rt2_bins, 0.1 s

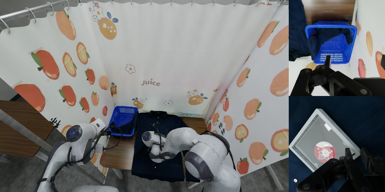R 397 -26 30, 18 -21 -96, -68 68 -27, 23. L 345 353 383, 47 1 -88, 2 100 2, 88. Camera -50 42 1152, 70 3 -71, 4 -100 -1

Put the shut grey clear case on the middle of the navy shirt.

0 128 128 128 128 128 128 255 128 128 128 128 128 128 0
